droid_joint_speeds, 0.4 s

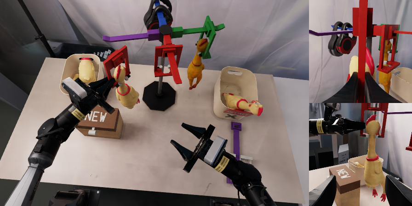R joints 18 58 -29 -63 -48 54, 224 -69 348, 50 87 0, 87 -50 1, 59. L joints -1 74 -48 63 -43 -59, 366 171 402, 81 -58 6, -58 -81 -1, 8. Camera 53 10 902, 44 2 -90, 9 -100 2

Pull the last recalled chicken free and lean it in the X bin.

[0.00, 0.00, 0.00, 0.00, 0.00, 0.00, 0.42, -0.33, -0.18, 0.09, 0.01, 0.20, -0.04, 1.00]
